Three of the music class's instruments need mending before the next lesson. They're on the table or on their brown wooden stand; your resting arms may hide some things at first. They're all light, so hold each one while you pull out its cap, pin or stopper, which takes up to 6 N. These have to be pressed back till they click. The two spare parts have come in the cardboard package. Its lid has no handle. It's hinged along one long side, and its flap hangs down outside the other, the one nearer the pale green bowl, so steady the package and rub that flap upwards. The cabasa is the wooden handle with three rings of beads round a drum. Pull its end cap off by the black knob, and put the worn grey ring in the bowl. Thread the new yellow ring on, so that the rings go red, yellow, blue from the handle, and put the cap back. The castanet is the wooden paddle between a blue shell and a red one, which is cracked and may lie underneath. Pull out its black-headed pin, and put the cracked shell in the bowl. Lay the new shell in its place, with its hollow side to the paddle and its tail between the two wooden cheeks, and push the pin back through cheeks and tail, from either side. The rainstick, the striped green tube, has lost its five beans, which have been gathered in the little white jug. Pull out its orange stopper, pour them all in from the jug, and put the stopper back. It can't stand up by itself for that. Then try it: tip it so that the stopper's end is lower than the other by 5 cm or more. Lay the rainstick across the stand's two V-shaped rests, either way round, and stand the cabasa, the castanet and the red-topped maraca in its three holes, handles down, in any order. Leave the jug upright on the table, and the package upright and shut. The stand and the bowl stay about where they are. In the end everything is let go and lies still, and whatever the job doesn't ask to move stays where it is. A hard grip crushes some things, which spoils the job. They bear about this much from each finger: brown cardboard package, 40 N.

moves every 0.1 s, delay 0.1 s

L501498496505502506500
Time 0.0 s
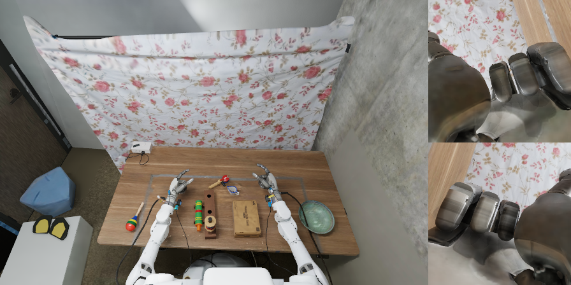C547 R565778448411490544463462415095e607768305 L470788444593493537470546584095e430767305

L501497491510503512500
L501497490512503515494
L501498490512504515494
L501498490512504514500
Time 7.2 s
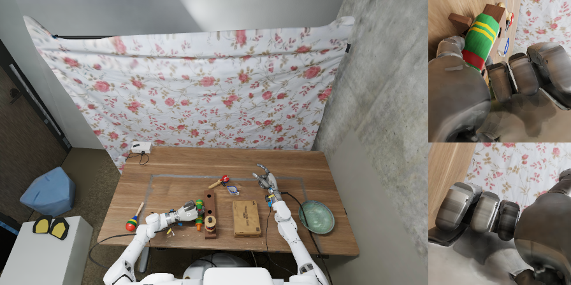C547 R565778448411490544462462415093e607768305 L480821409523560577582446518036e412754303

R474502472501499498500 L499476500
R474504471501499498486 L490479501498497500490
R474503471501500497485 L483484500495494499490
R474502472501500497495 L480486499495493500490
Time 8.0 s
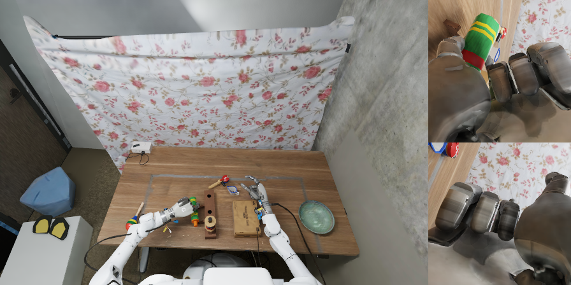C547 R546777428410494544460469414062e608771290 L471811408513569571576447537036e404745296

R473502471501500498492 L480492498492491500490
R474501472500500498500 L482493497493491500490
R473502471500499498493 L485491498493491500490
R473501471501499498492 L487491498493490500490
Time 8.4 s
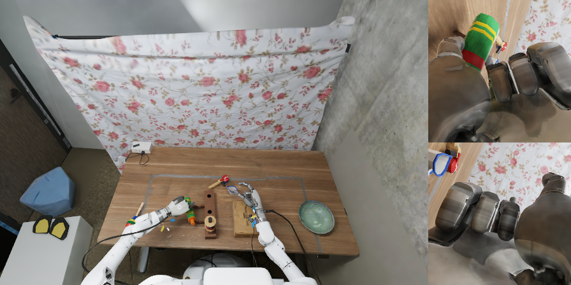C547 R536777418410497544459472413051e607772283 L464809407505577563570452553036e399739292

R474502472 L488491498493491500490
R474502472501500499494 L492492498493491499490
R473501471501500498493 L494491499493490499490e499500489
R474501472500499498500 L496490499493491499490e501504489
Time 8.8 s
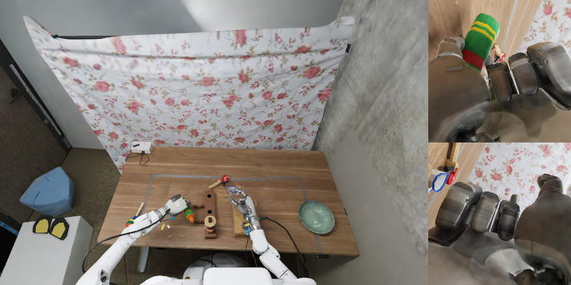C547 R527777407410499544458475413040e605773277 L460807406497584554561459568036e397735289

R474501472500499498500 L500489499493491499490
R474501472501500498500 L502489500493490499490
R473501472 L505489499493490499490
R484501483 L510489499492489499490
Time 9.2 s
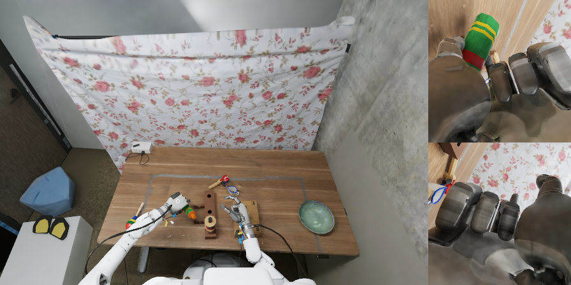C547 R517777397410501543457478412038e603773272 L460804405491590543550467580036e398737287

R494501493 L515487499490487499490e507516499
L523485499490486498490e511522504
L528482501490486497490
L531484500491487497490
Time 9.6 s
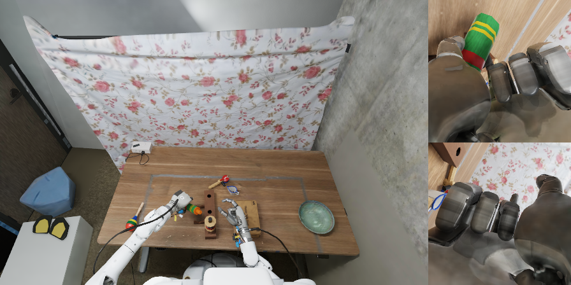C547 R514777394410501543458478412038e602773270 L465802404484595525533481592036e401742287

L530486500492489498490
L526488501494492498490
L521489502496494498490
L517492502497495499490
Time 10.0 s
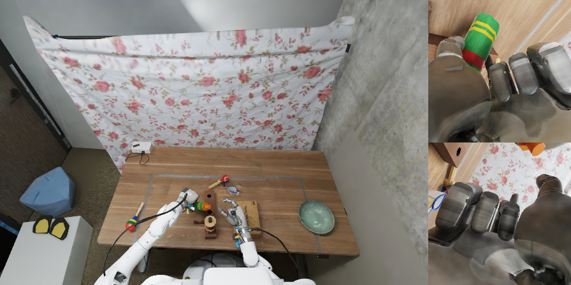C547 R514777394410501543458478412038e602773270 L475798403484598511518492598036e407750294

L514494501497496499490
L512494501498497499490
L509494502499497499490
L508495502498497500490
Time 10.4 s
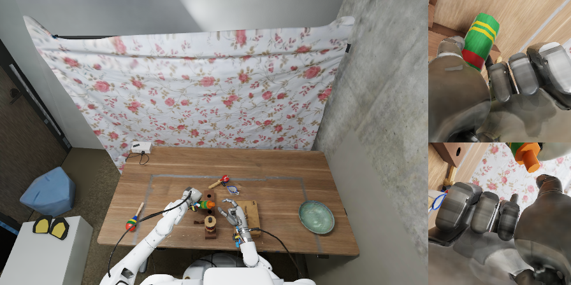C547 R514777394410501543458478412038e602773270 L480797403484599506513496599036e411754298

L508496501498497500490
L509495502499497499490
L506497501
L502498501
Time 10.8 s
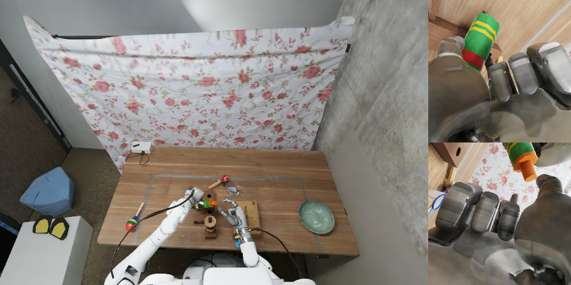C547 R514777394410501543458478412038e602773270 L482796403484599503509499600036e414756301

L499498501
L499498501
L499499502
L499499502
L499499501
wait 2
R493501504501501500500
R488501507501502500500
R486501508501502501500
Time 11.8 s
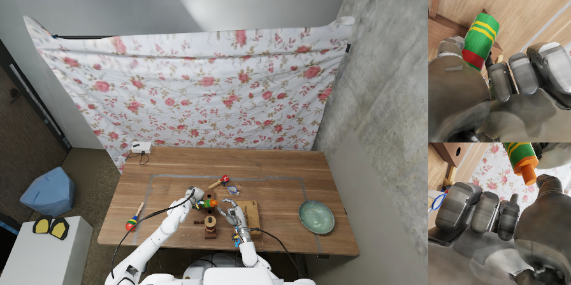C547 R513778394410501544457478413038e601774270 L483795403484599503508499600035e414757301

R489500507
R493500505500501501500
R495499504
R494500504
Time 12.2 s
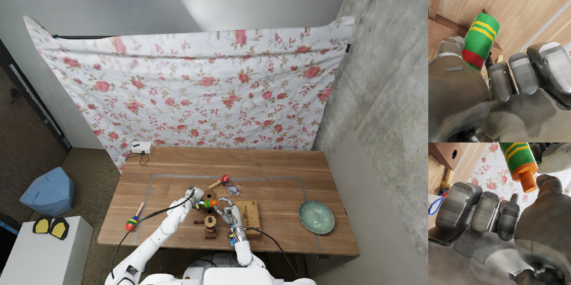C547 R509778396411500546455478413038e596776272 L483795403484599503508499600035e414756301

R493500505
R494499505
R495499505
R497500503501501499463
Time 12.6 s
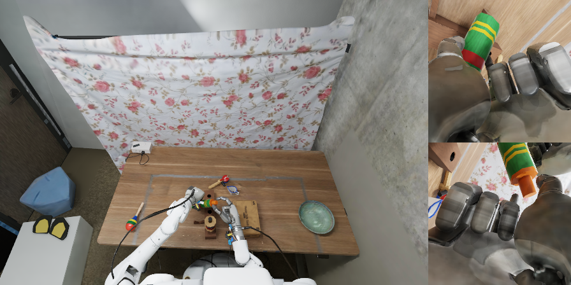C547 R507778397411500546455478413038e594777274 L483795403484599503508499600035e414756301

R499500502501501499463
R500501502500500500487
R501501502500500500489
R501501502500500500489
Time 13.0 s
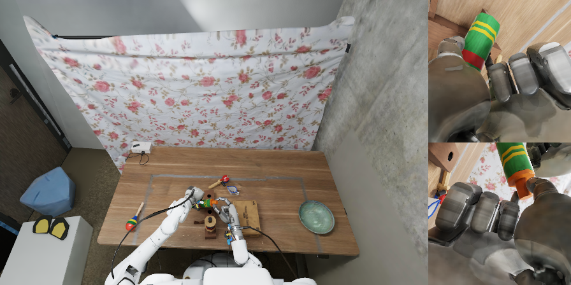C547 R506777398411500546455479413014e593777274 L482795403484599503508498600035e414756301

R501501501500500500489
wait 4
R504498500
R507495499
R510493498
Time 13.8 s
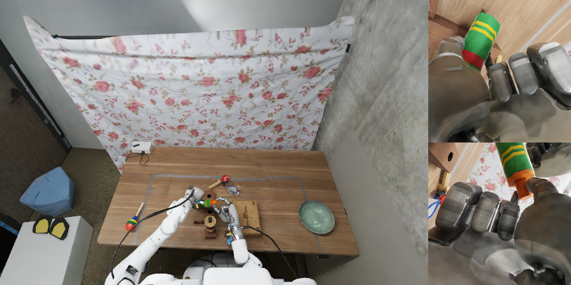C547 R506777398411500546455478413014e594777274 L483795403484599503508498600035e414756301

R512491498
R516486497 L497501501
R519482495 L497501502
R513487496 L498501501
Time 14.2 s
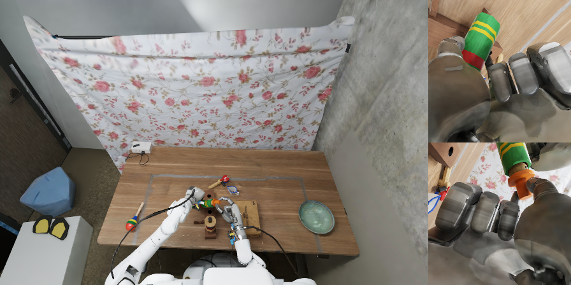C547 R511774397411500546455478414014e597776272 L483795403485599503509499600035e414757301

R503495496 L499500502
R498499497
R498498497
R499498497
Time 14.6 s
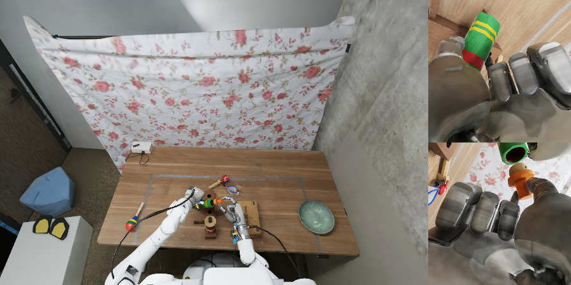C547 R513772397412500547454478414014e599775271 L483795403484599503508499600035e414756301

R499499498
hold
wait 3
R510504509499499495490
R520509520497499490490
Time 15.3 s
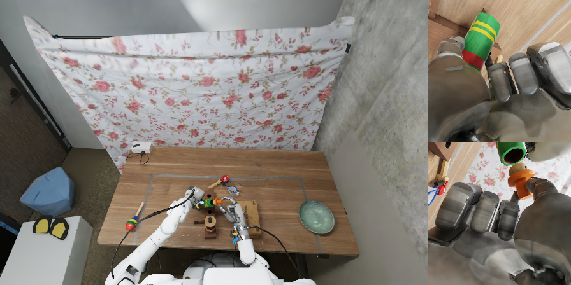C547 R513773396411501546455478413014e600774271 L483795403484599503508499600035e414756301

R528508527498500487490
R528505527499499488490
R527507527499499488490
R527508527499500488490
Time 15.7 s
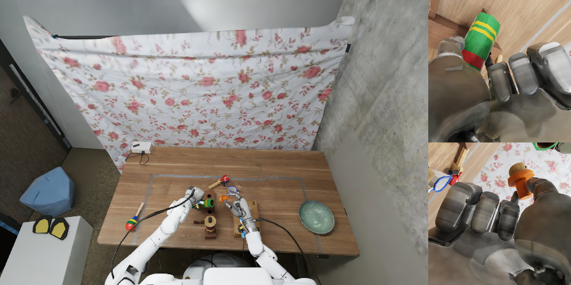C547 R522778405412517544454482413014e607772276 L483795403484599503508499600035e414757301

R527509527498499488490
R527511527498499488490
R528510527499500488490
R527513527498500488490
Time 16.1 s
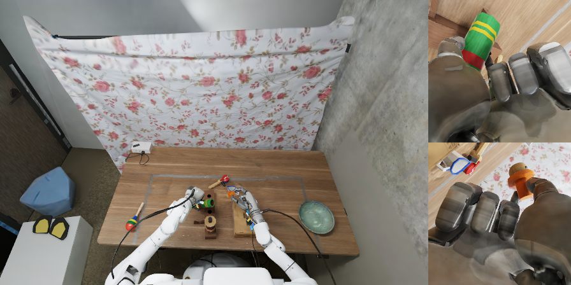C547 R531783414415533541453487413014e613769283 L483795403484599503508499600035e414757301

R526514527498499488490
R526514526498499488490
R526515526499499488490
R526516526499499489490
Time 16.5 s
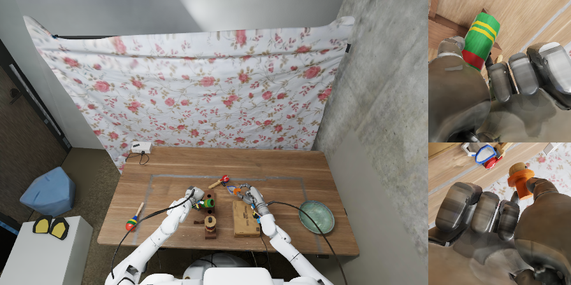C547 R541789424421547538453492412014e617765291 L483795403484599503508499600035e414757301

R524517525498500489490
R523518524498500489490
R522518524498499489490
R523519524498499490490
